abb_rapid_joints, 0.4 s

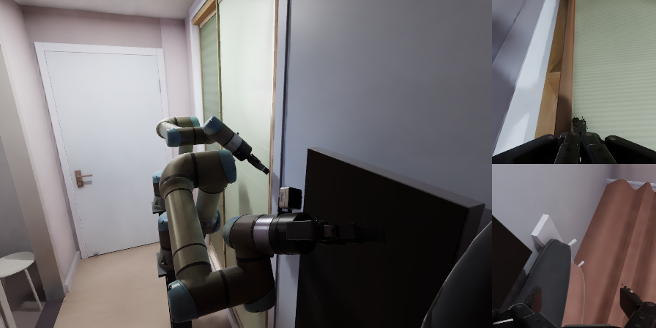R joints 0 -53 74 -227 -67 -195, 232 -1103 1557, 38 -83 40, -89 -21 40, 87. L joints 6 -62 59 -105 -44 -66, 400 -404 1415, 73 -13 -67, 17 99 0, 0. Camera -60 -1345 1765, 35 89 -29, 93 -36 0
T_ROB_R: MoveAbsJ [-0.4,-52.6,74.0,-227.4,-67.2,-195.0], vmax, fine, tool0;
T_ROB_R: g_MoveTo 87.2;
T_ROB_L: MoveAbsJ [5.8,-62.0,58.9,-104.9,-44.3,-65.8], vmax, fine, tool0;
T_ROB_L: g_MoveTo 0.0;

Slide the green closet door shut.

T_ROB_R: g_MoveTo 87.1;
T_ROB_L: MoveAbsJ [5.7,-59.5,55.3,-103.6,-44.3,-66.1], vmax, fine, tool0;
T_ROB_L: g_MoveTo 0.3;
